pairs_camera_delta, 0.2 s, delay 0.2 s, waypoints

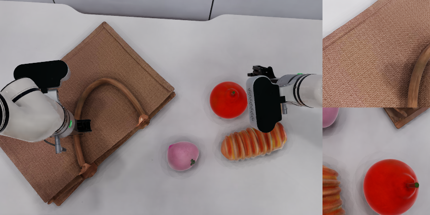R 209 -43 919, -24 -6 97, -14 -98 -10, 55. L -189 52 914, 0 16 99, 99 -13 2, 13. Camera 937, 0 -31 -95

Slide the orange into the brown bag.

R: position x=+0 y=+16 z=+35 rotation rx=-0.4 ry=+0.1 rz=-0.2 | L: position x=+22 y=-48 z=-61 rotation rx=-2.9 ry=+0.1 rz=-13.3 grip=-13
